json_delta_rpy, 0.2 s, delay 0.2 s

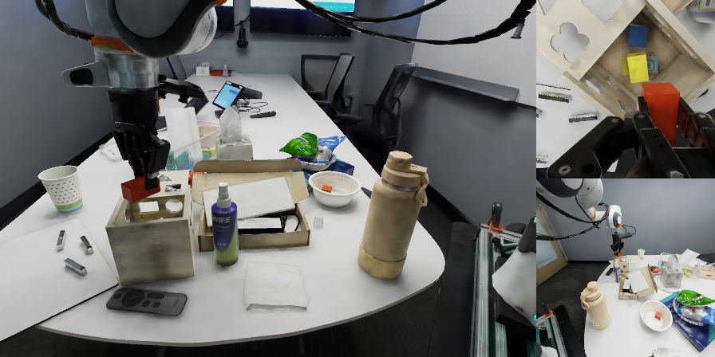R 643 303 204, 1 3 -100, -100 0 -1, 30. Camera 189 562 449, 51 -74 -45, -82 -58 2

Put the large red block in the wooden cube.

{"arm": {"position": {"x": -0.5, "y": -0.5, "z": 0.4}, "rotation": {"roll": -0.2, "pitch": 0.3, "yaw": -0.3}, "grip": 0.00}}
